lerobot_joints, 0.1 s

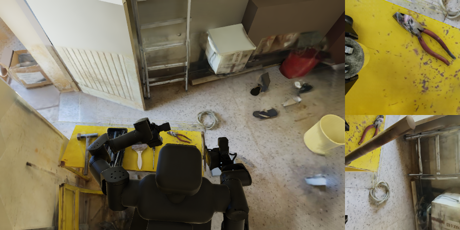R joints 28 -10 -11 -162 -19 81 1, 352 -227 242, 79 13 -60, 16 -99 0, 105. L joints -46 42 -69 -109 18 71 -44, 419 129 100, 5 -28 -96, -96 -27 3, 52. Camera -122 15 1332, 53 2 -85, 6 -100 1
{"right_j1.pos": 27.8, "right_j2.pos": -9.6, "right_j3.pos": -10.7, "right_j4.pos": -161.6, "right_j5.pos": -19.5, "right_j6.pos": 81.0, "right_j7.pos": 0.6, "right_grip.pos": 100, "left_j1.pos": -46.3, "left_j2.pos": 41.8, "left_j3.pos": -68.5, "left_j4.pos": -109.4, "left_j5.pos": 18.3, "left_j6.pos": 71.0, "left_j7.pos": -43.7, "left_grip.pos": 50}

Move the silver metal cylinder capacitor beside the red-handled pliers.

{"right_j1.pos": 27.8, "right_j2.pos": -9.6, "right_j3.pos": -10.7, "right_j4.pos": -161.6, "right_j5.pos": -19.5, "right_j6.pos": 81.0, "right_j7.pos": 0.6, "right_grip.pos": 100, "left_j1.pos": -46.3, "left_j2.pos": 41.2, "left_j3.pos": -74.2, "left_j4.pos": -111.0, "left_j5.pos": 15.4, "left_j6.pos": 66.7, "left_j7.pos": -44.4, "left_grip.pos": 34}
